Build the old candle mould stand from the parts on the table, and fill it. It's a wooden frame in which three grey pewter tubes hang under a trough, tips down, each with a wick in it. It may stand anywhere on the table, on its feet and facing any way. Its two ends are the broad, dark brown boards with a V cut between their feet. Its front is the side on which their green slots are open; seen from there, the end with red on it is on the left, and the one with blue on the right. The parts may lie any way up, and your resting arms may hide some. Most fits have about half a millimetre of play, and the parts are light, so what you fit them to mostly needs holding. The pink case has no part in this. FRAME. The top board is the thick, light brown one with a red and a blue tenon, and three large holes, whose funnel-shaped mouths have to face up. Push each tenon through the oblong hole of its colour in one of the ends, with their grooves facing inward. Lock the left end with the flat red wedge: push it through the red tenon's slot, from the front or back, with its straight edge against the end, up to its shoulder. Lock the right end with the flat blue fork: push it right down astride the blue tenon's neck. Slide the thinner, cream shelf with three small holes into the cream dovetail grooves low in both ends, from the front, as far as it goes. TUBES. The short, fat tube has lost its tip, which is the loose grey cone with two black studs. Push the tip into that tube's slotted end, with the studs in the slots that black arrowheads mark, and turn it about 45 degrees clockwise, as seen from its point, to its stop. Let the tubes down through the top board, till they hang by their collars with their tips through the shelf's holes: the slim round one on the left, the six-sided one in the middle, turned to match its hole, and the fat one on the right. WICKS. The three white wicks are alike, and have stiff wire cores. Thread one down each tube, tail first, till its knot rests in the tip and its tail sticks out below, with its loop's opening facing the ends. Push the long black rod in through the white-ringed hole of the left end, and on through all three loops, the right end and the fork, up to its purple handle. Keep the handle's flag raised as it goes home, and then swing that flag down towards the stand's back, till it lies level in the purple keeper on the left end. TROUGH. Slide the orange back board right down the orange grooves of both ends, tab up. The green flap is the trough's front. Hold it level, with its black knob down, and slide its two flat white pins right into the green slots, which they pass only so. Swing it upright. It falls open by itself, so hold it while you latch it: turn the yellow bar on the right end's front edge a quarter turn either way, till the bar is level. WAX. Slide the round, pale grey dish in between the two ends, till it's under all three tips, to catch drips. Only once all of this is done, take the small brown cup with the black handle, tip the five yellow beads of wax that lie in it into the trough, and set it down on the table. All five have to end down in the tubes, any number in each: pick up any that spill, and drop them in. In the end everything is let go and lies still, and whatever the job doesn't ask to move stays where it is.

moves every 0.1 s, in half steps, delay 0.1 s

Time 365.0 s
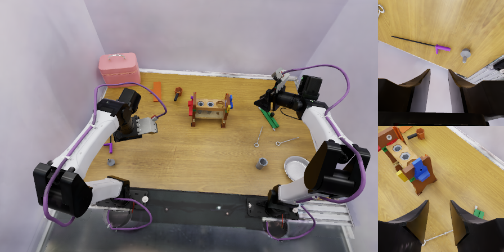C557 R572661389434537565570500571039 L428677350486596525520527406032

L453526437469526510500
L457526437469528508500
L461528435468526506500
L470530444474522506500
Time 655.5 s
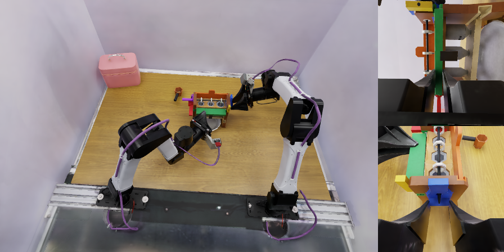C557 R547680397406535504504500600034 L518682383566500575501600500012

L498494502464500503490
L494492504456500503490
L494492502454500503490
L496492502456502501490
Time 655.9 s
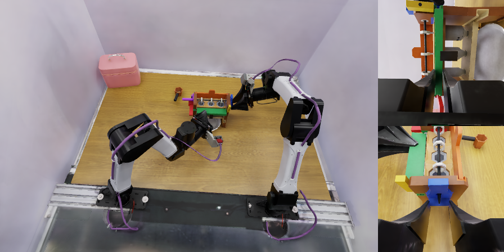C557 R548680397406535504504499600034 L519681383566511575500599485012

L494494502456502501490
L494492502456502501490
L494492504456502501490
R498500496 L492492503456502501490
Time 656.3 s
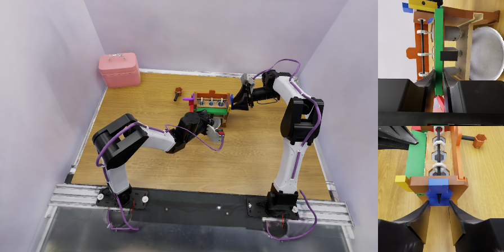C557 R548680397406535504504499600034 L519680384566527571499594466012

R498500496 L492492503456502501490
R496500494 L492492503456502501490
R496500494 L490492503456502501490
R496500494 L490492501456502501490
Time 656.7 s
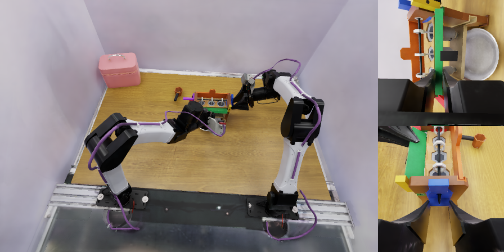C557 R548680397406535505505499600034 L520678385566540564498586449012

R496500494 L490492501456500501490
R496500494 L490492501456500501490
R498500494 L492494503458500501490
R500500496 L494494504460502501490
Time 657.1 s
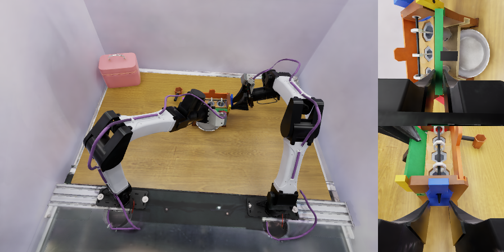C557 R548680397406535505504499600034 L519677385565554554497572431012

R500500496 L494494504460502501490
R500500496 L494494504460502501490
R500500496 L494494504460502501490
R500500496 L492494505460502501490
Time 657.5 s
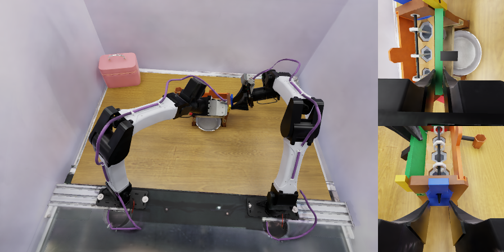C557 R548680397406535505504499600034 L519676386564565539497554416012

R500500496 L492494505460502501490
R500500496 L494496504460502501490
R500500496 L494496504462502501490
L492496505462502501490
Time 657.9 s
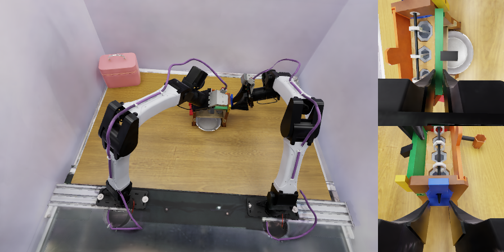C557 R548680397406535505504499600034 L519675387564573525496535406012

L492496505462502501490
L492496505462502501490
L492496505462502501490
L492496505462502501490
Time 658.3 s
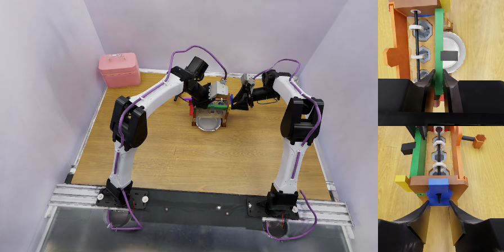C557 R548680397406535504504499600034 L519675389563577509496514401012

L492498505470502500490
L492498503478502500490
L494498498492502499490
L498498496500502498490
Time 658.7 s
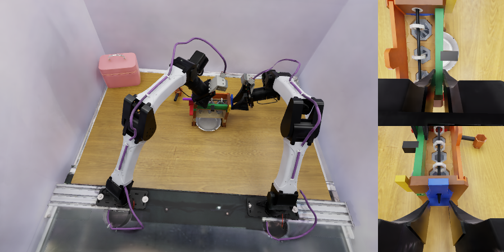C557 R548680397406535504504499600034 L519675389562578497496499400012

L498498496
L498498496
L496498496
L496498496
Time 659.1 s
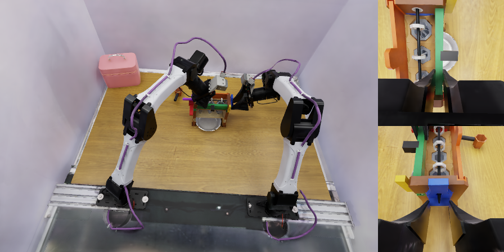C557 R548680397406535504504499600034 L519675389562578496496498400012

L496498496
L496498498
hold
hold
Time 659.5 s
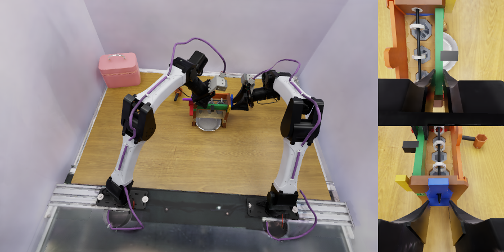C557 R548680397406535504504499600034 L519675389563578497496499400012

hold
R500500500502500498519
R500500500502500500519
R500500500500500500518
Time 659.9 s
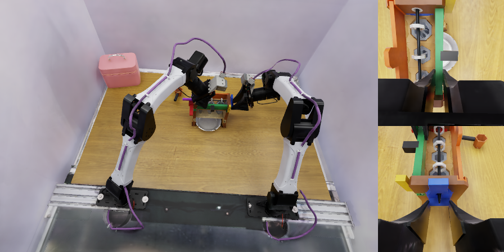C557 R548680396406534503504501600042 L519675389563578497496499400012

R503502510508500497500
R503502512510500497500
R503502512508500497500
R503502512508500497500
R503502512508500497500
R503502512508500497500
R503502510508500497500
R503502508506500498500
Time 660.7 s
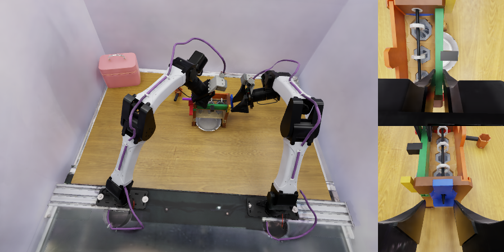C557 R547680395406534503504503600052 L519675389563578497496499400012

R503502508
R504502504
R508502501
R510502499
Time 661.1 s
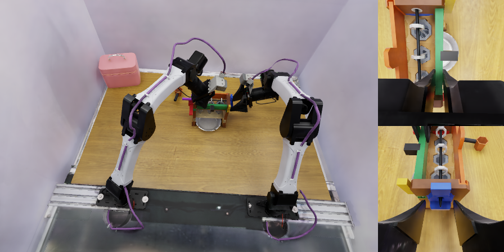C557 R546680396406534503503499600052 L519675389563578497496499400012

R510502499
R508502499
R506502498
R504502498
R504502498
R504502498
R504502498
R504502500
hold
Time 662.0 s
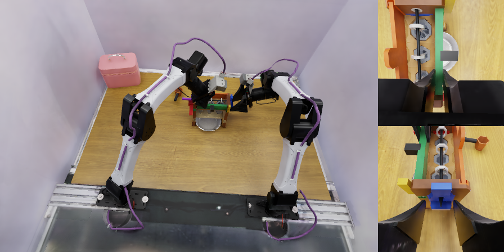C557 R546680396406534503503500600052 L519675389563578497496500400012

hold
hold
hold
hold
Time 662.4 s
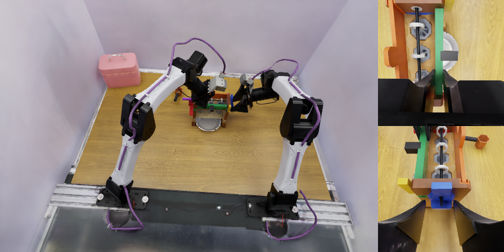C557 R547680396406535503503500600052 L519675389563578497496499400012

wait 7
R508498499
R518496501
R524494500
R526498498
R523506492494500500500
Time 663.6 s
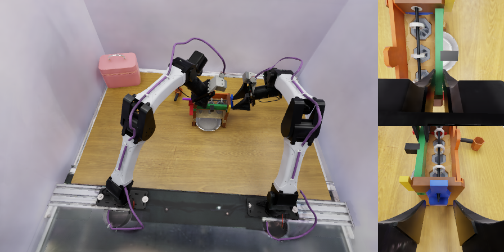C557 R549678397406535504503497600052 L519675389563578497496499400012

R521510488492500501500
R524486478493498492500
R528462468495496486500
R514430447498494472500
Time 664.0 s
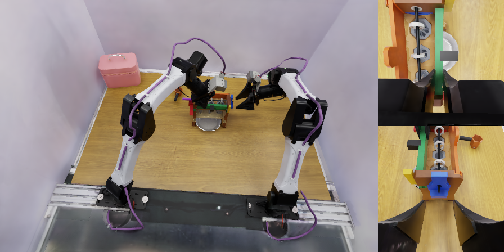C557 R554675397407536505504496600052 L519675389563578497496499400012

R496406424499494462500
R487386405505498456500
R482366395510502451500
R484372391511510453478
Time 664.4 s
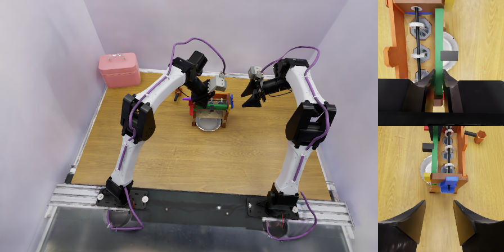C557 R555662389414551505501491600052 L519675389563578497496499400012

R494394390507518453478
R508416393505526458484
R514428395505532460500
R521440400507540463500
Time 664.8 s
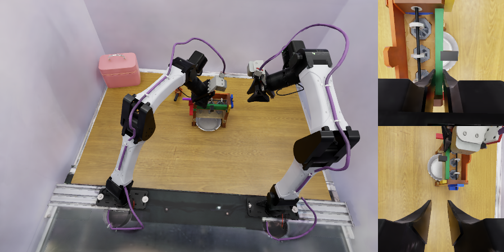C557 R553640373427566517503477597030 L519675389563578497496499400012

R525448408510544467500
R529466434512550473500
R531476462514554479500
R528494502517558487500
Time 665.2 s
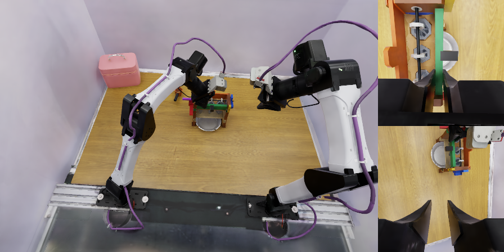C557 R556629355442574534514468594030 L519675389563578497496499400012

R522500530520560493500
R509516568522562498500
R497524592526564504500
R484536609529562510500
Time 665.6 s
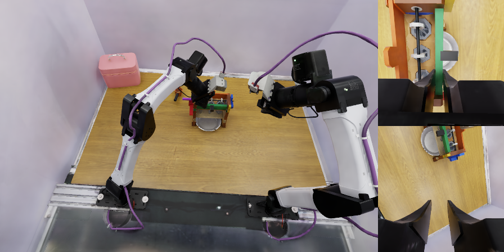C557 R558630354457575550532461586030 L519675389563578497496499400012

R476538616531560516500
R477520602531550518500
R471516596536550521500
R467518593538552525500
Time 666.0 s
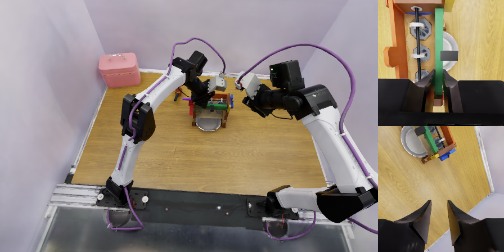C557 R556640363468573560548458577030 L519675389563578497496499400012

R471514574532542524500
R469516568534544528500
R467514569539546533500
R460530561539548537500
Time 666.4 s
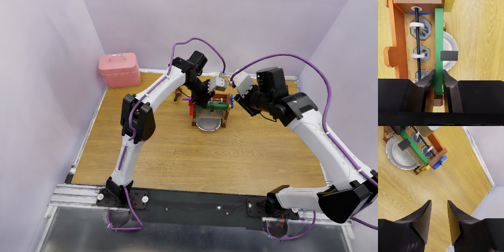C557 R553647372477564573565454561030 L519675389563578497496499400012

R460534553539550541500
R463522547544552547500
R465516541546552551500
R470514530546550553500
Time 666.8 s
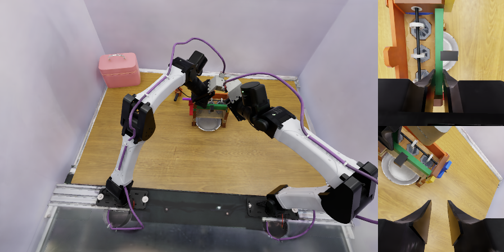C557 R547658375484555582579457544030 L519675389563578497496499400012

R476510522546548555500
R481508511544546559500
R484506505545546561500
R490502499543542561500
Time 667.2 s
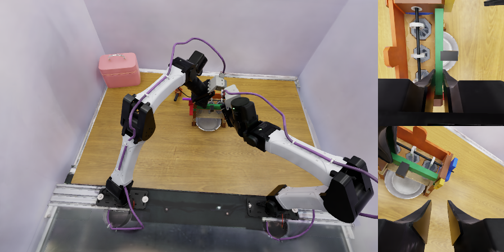C557 R544667375491543590591467524030 L519675389563578497496499400012

R494494496540540557500
R498488496536534552500
R503484508531528544500
R505486514527524536500
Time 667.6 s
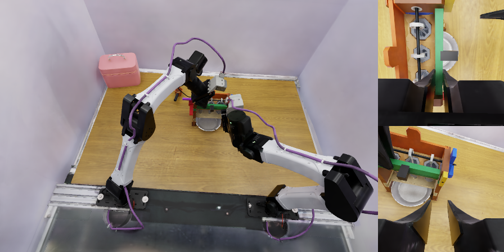C557 R543671373498531595598482508030 L519675389563578497496499400012

R507490520522520530500
R505498520518516527500
R507504518516514523500
R509506517516514521500
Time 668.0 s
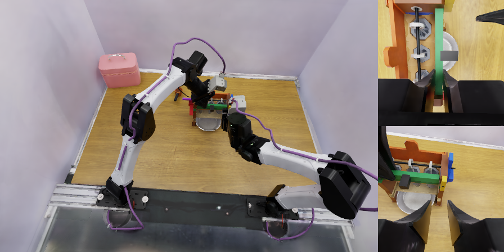C557 R542670375500524597600492502030 L519675389563578497496499400012

R511504513513514517500
R511500509511512515500
R510496505511510513500
R510496503509510511500
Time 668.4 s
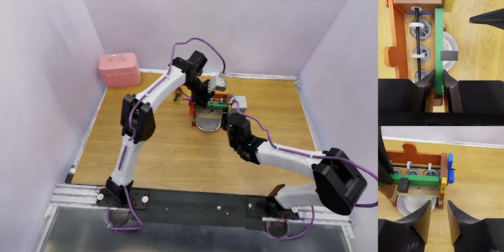C557 R542671377501522598600495500030 L519675389563578497496499400012

R510498501509510511500
R510502501507508510500
R508500501507508508500
R504498502504506506500
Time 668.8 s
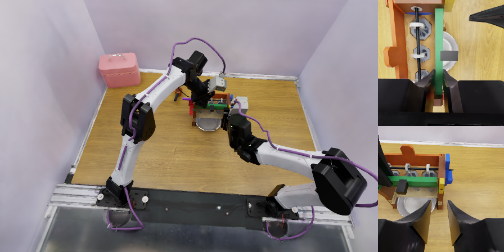C557 R543671377502521598600497498030 L519675389563578497496499400012

R502494502504504506500
R500496500
hold
hold
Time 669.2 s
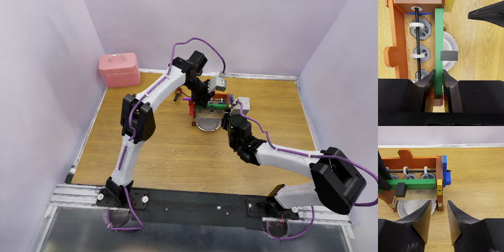C557 R544671377505518598600501495030 L519675389563578497496499400012

hold
R498502502
R500504506500498496500
R501504518
R502506526
R500504526
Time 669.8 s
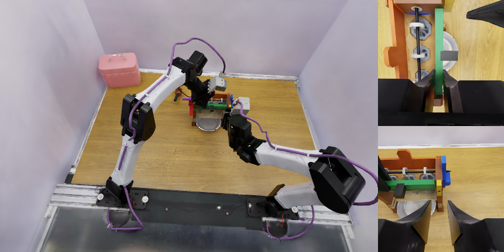C557 R544671378505518598600501494030 L519675389563578497496499400012

R492496525502494498500
R488486525504492500500
R486482527504492500500
R486480529504492500500
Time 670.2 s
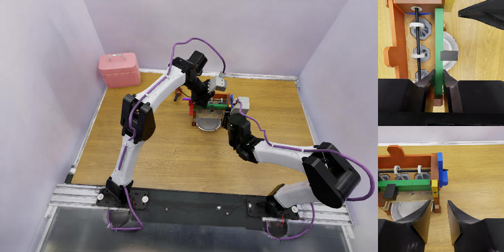C557 R546675380507520598600500493030 L519675389563578497496499400012

R484478529504492500500
R484476527506492502500
R486474523506494502500
R485474519506494500500
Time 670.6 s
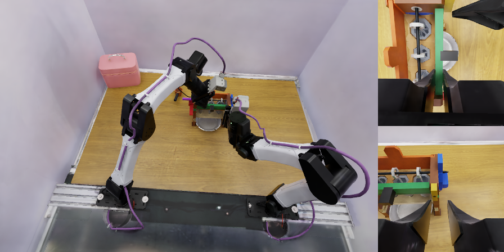C557 R546676383507520598600499493030 L519675389563578497496499400012

R485474517504494500500
R485474515504494500500
R485474515504494500500
R487478513504494500500
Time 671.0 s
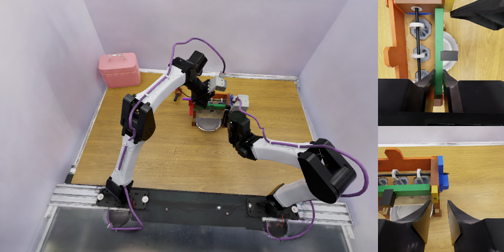C557 R546675383507520598600500493030 L519675389563578497496499400012

R489482511502494500500
R494492504
R496498502
hold
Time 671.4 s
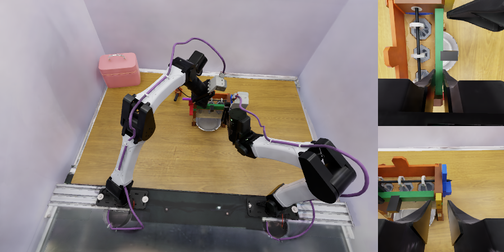C557 R545672385505518598600501495030 L519675389563578497496499400012

hold
R502504498
R502504498
R502502498
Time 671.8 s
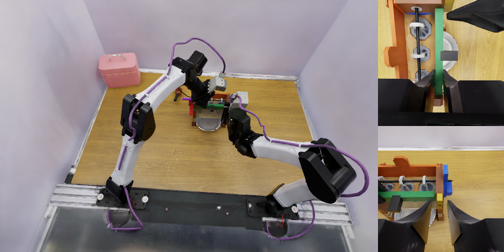C557 R544672385504518598600500496030 L519675389563578497496499400012

hold
hold
R500498500502500500470
R500498500502500500470
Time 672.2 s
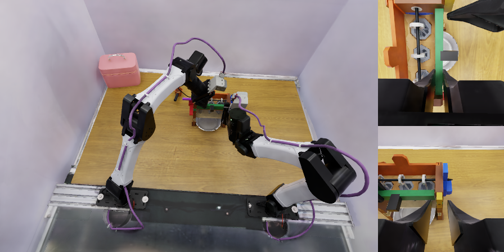C557 R544673385504519598600500496025 L519675389563578497496499400012

R500498500502500500481
R500498500502500502492
R500498500502500502492
R500498500502500502492
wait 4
R500498500503500516492
R500498500502500530492
R502498500503500544492
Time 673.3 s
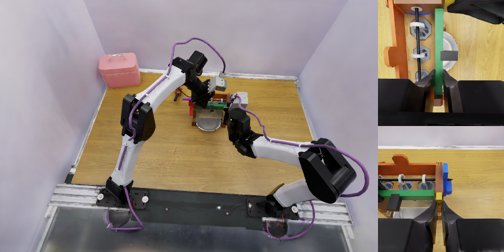C557 R544673385504519598600501496009 L519675389563578497496499400012

R504498500504500554492
R504498498504500558492
R502500498504500560492
R502500498502500560492
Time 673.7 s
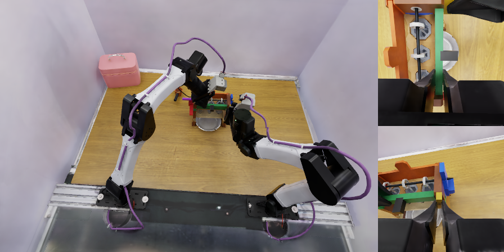C557 R545673385500517598597522496009 L519675389563578497496499400012

R502500498502500560492
R502500498502498558492
R502500496502498558492
R502502496502498558492
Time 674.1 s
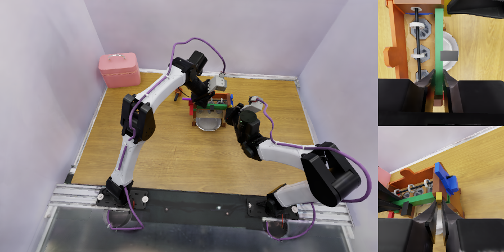C557 R545673385495515599588547497009 L519675389563578497496500400012

R502502496502500558492
R502502498502500558492
R502502498500500558492
R500502498500500558492
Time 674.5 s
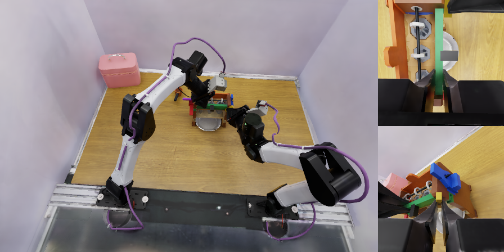C557 R545674385492512599575566498009 L519675389563578497496499400012

R500502498500500560492
R500504498502500560492
R502504498502498560492
R502504498502498560492
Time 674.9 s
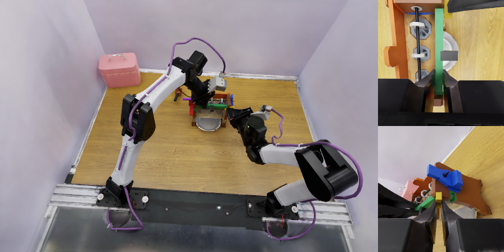C557 R545674385489508599553585499009 L519675389563578497496499400012

R502504498502498558492
R502504498500500556492
R502504498500500556492
R502506500500500556492
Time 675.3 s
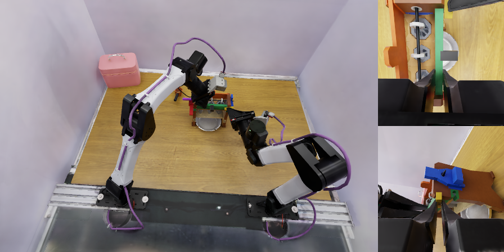C557 R545674385487503599528596500009 L519675389563578497496499400012

R502506498500498558492
R502506498500498548492
R504504498499498538492
R502504498498500524492
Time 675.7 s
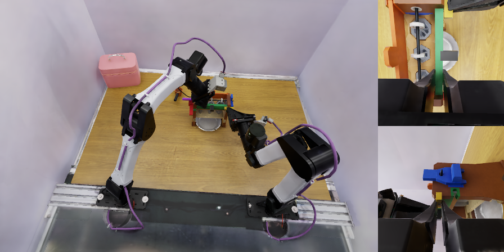C557 R545675385487499599504600502009 L519675389563578497496499400012

R502504498497500516492
R502506498499500510492
R502506498499500508492
R502504498499500508492
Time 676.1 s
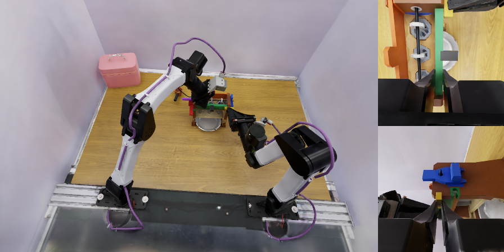C557 R545675385487498599499600502009 L519675389563578497496499400012

R502504498497500508492
R502504498496500506492
R502506498496500506492
R502506498
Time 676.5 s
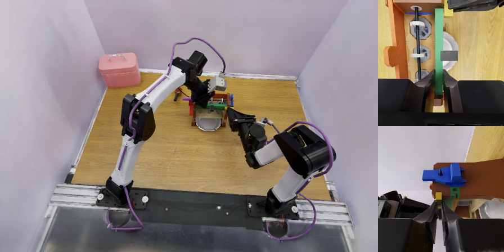C557 R545675385487498599498600502009 L519675389563578497496499400012

R500504498
R500504498
R500504498
R498504498
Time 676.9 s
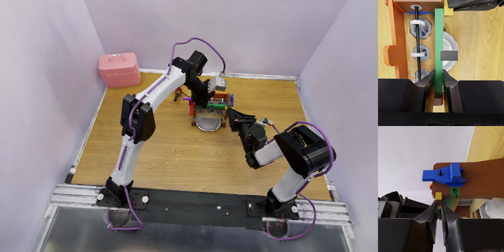C557 R546675385487498599496600502009 L519675389563578497496499400012

R498504500
R498504500
R500504500
R500504500
R500504500
R500504500
R500504500
R500504500
R500504500
R500504500
R500504500
hold
R498504500
R498504500
hold
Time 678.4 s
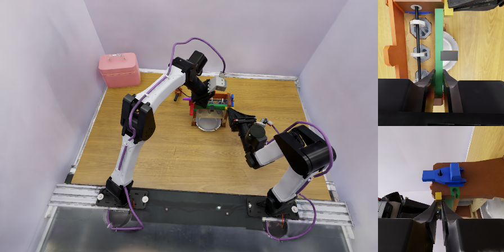C557 R546675385488498599495600501009 L519675389563578497496499400012

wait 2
R500504500500500498518 L500500498500500500514
R500504500500500498518 L500500498500500500511
R500504500500500498516 L500500500500500500510
R500500502501500492500
R500496502503500492500
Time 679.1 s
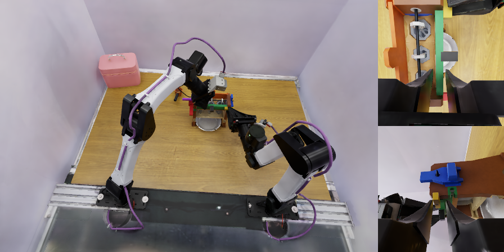C557 R546676385487500599492600499025 L519675389564577496496499400023

R500494502503500492500
R498492500506500494500
R498492500504500494500
R498492500
